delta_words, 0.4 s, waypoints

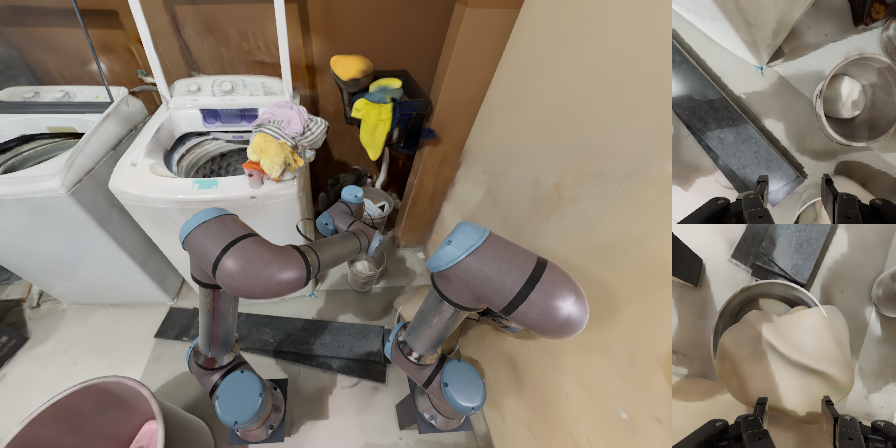R 474 966 499, 6 99 9, -30 -6 95, 50. L 80 862 641, 7 100 -5, 75 -2 66, 50. Camera 1420, 1 73 68, 100 -1 0

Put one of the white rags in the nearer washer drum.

R right 22 down 92 near 6 tipnear 4 cw 16 tipleft 4 L right 51 down 136 away 108 tipaway 1 cw 31 tipright 1
